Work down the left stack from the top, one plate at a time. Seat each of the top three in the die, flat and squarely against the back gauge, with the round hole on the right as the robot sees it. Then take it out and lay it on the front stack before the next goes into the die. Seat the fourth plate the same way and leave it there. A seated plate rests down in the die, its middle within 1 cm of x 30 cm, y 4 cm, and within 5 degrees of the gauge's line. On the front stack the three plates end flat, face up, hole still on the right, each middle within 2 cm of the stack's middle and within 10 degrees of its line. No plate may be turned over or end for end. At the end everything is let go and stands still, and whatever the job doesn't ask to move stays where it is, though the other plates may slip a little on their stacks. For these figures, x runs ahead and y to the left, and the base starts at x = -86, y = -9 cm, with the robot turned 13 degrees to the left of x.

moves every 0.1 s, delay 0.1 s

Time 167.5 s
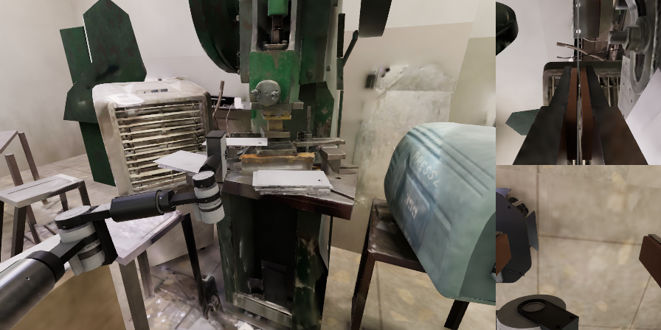C521 R636554251501600499595499468075e682509190 L482557453504500600500600500001e398584374 E519520

L558502507500494500499
L545502515501497500499
L533502521
L517502520
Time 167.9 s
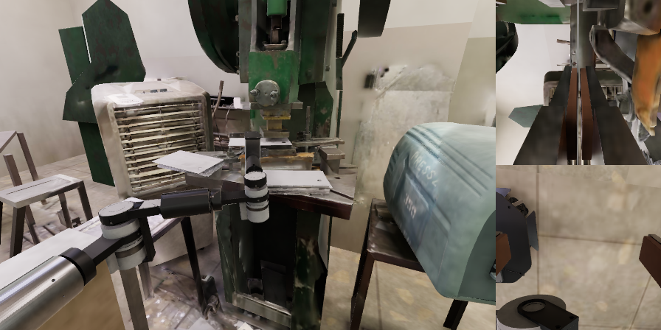C521 R636554251501600499595499468075e682509190 L503559458497500600500600500001e424580371 E519520

L505501517
L500500510
hold
hold
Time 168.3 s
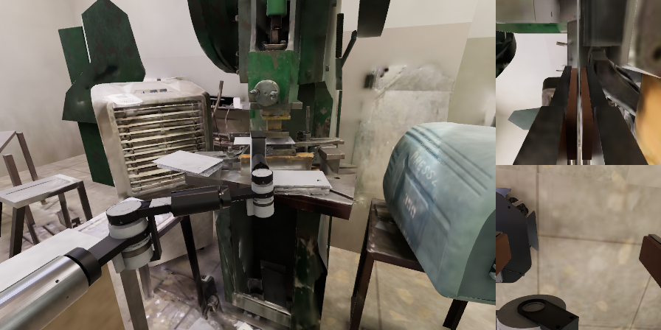C521 R636554251501600499595499468075e682509190 L506559464497500600500600500001e429578370 E519520

hold
L500500503500499499499
L500502507
L500501506
L500500504
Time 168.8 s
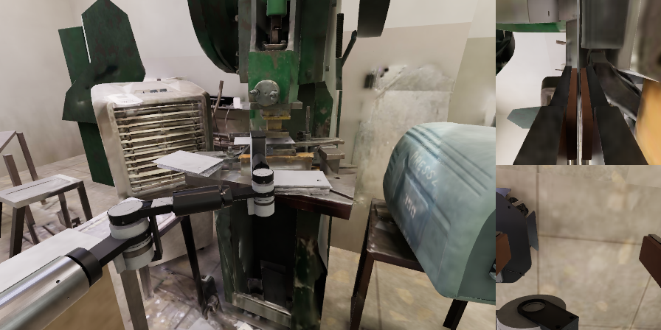C521 R636554251501600499595499468075e682509190 L506560466496500600501600500001e429578369 E519520

L500500502499499500514
L500500500500500500511
L500500500500500500500
L499501503
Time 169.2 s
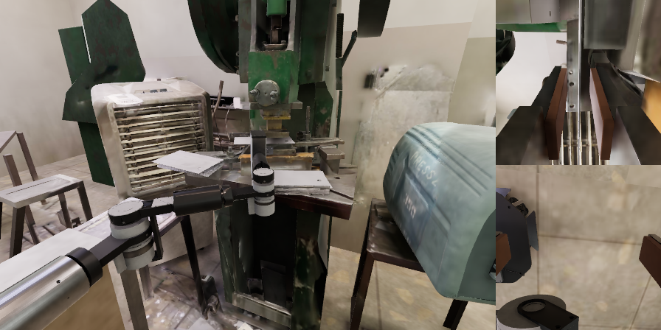C521 R636554251501600499595499468075e682509190 L506560466496500600501600500013e430578369 E519520

hold
hold
hold
L500500500500500500487
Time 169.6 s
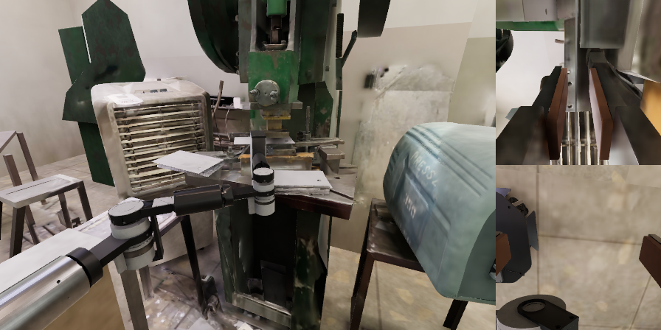C521 R636554251501600499595499468075e682509190 L506560466495500600501600500012e430578369 E519520

L500500500500500500487
hold
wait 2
L501497492
L501494484500500501499
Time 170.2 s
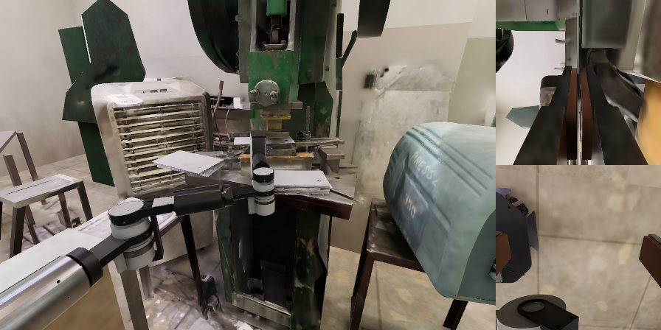C521 R636554251501600499595499468075e682509190 L506560465495500600501600500001e430578369 E519520

L503494473
L505495463
L512496454
L518497448
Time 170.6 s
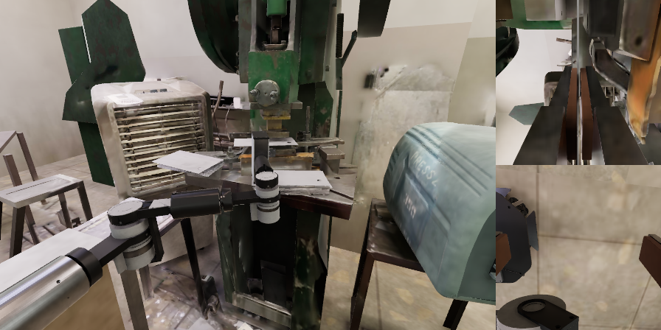C521 R636554251501600499595499468075e682509190 L508558449495500600500600500001e432578368 E519520

L525498447
L529499448501502500499
L528511453
L526522459501501500499
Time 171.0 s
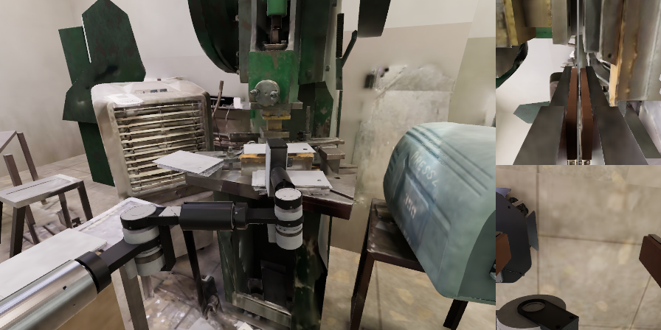C521 R636554251501600499595499468075e682509190 L518559429496500600500600500001e440580365 E519520

L520533472502501501499
L514542483503501501499
L508534491e504513495
L504523495e502505498
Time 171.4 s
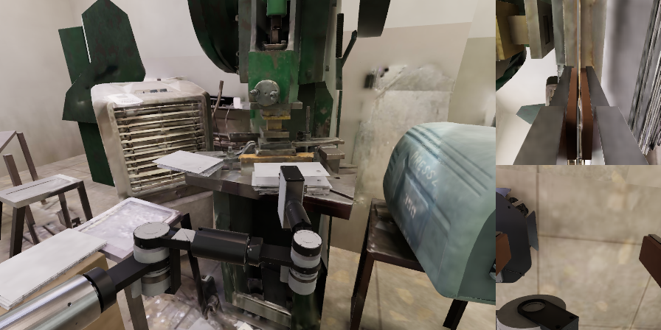C521 R636554251501600499595499468075e682509190 L526576418497497600499600503001e446588360 E519520

L502509498
hold
hold
hold
